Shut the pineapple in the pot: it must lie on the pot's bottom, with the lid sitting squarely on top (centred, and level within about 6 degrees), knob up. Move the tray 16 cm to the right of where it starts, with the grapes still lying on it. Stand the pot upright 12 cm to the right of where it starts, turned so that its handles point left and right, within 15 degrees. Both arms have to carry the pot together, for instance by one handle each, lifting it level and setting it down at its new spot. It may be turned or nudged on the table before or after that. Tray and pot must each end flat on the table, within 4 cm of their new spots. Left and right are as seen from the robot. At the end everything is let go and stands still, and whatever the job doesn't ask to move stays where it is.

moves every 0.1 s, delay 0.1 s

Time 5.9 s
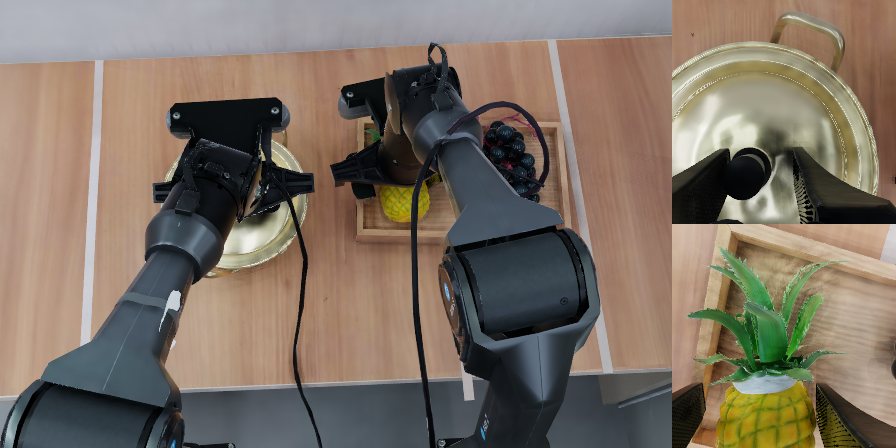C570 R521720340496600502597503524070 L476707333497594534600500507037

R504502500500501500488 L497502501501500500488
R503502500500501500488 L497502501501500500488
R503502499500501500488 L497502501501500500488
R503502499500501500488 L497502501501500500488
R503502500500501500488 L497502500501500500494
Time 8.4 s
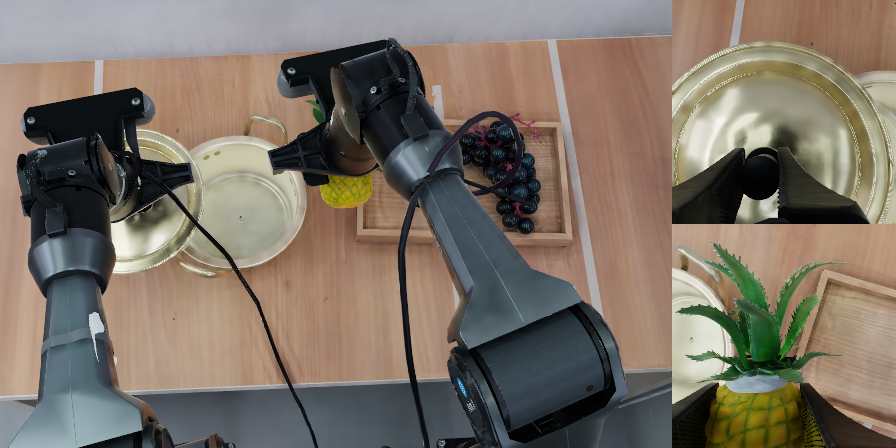C570 R503695335487598515596509526052 L445697329493594533597500522023

R458491489 L459495491501494500500
R468494491501499501500 L468495494501496500500
R472497493 L473496496500497500500
R475498493501500501500 L476497496500497500500
R476498494 L478497496
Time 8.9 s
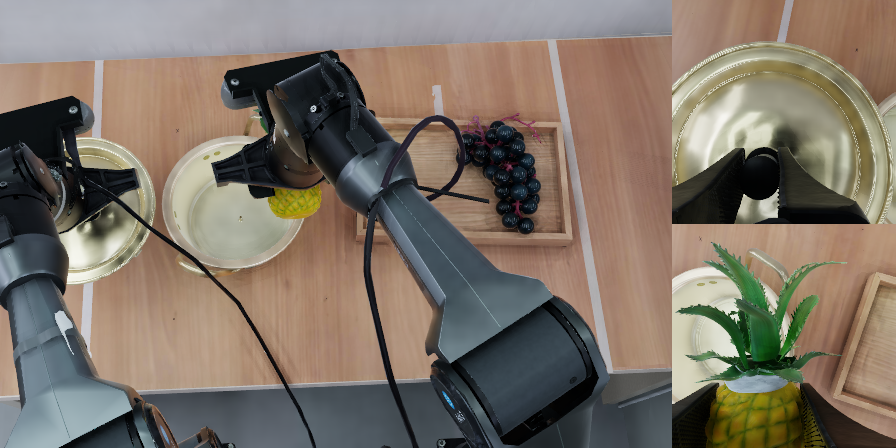C570 R490694331484598515596511527052 L432696325491594533596499529023

R478497494502500501500 L480497497501497500500
R482497497503499500500 L484497498
R485496499503499500500 L487497498
R487496501503500500500 L489497498500498500500
R490496501503500501500 L492497499
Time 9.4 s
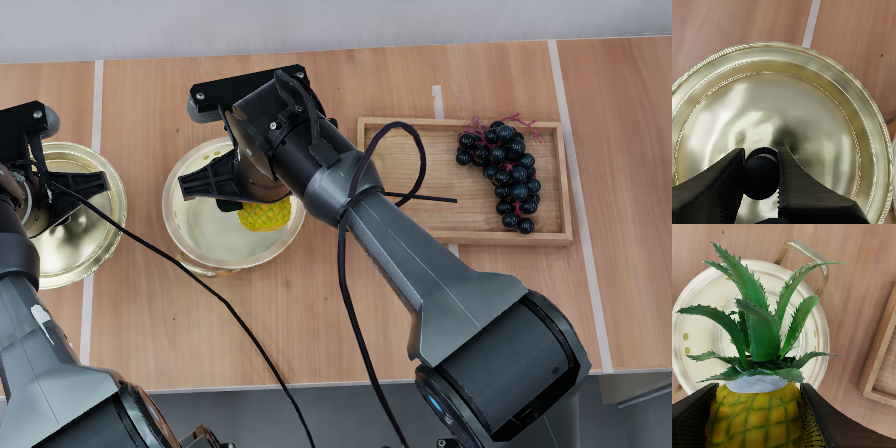C570 R482694328484598515596511527052 L425696324490594533595499532023

R491496501503500501500 L495497499
R491496501503500501500 L496497499
R490497500 L496497499
R490497501503499500500 L496497499
R492496502503499500500 L497498499
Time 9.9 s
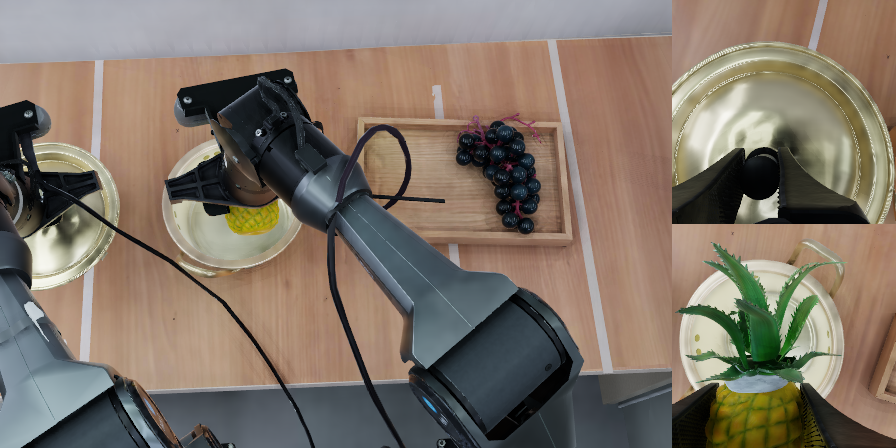C570 R479694327484597515596512526052 L423695324490594533594499533023

R495495502 L498498499
R497495503 L498498500
R498495503 L498498500
R498495502 L499498500
R498496502 L499497500
R498496502 L499497500
R498495503 L499497500
R498496502 L499497500
R498496502 L499497500
R498496502 L499498500
R498496502
